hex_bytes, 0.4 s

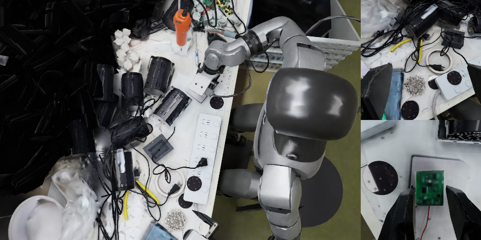R 74 1019 346, -17 95 -25, -85 -1 53, 31. L 11 823 -76, -62 59 52, 61 -6 79, 80. Camera 1061, 0 97 22, 100 0 0

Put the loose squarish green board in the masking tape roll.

9707CB5BD80791C803CE5800800800800800800000
